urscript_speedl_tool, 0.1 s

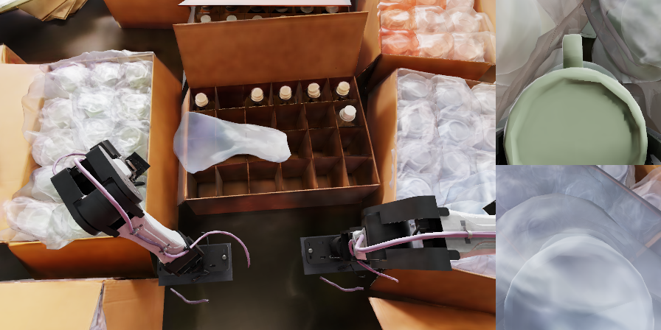R 539 561 76, 36 89 27, 58 1 -81, 82. L -417 857 279, -35 89 28, 65 1 76, 86. Camera 1099, -1 94 34, 100 1 0

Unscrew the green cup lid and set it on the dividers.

speedl(in_tool([-0.015, 0.029, 0.113, -0.09, 0.20, -0.08]), a=5) # right
rq_move(138) # right
speedl(in_tool([-0.002, -0.005, -0.116, 0.00, -0.26, 0.03]), a=5) # left
rq_move(127) # left
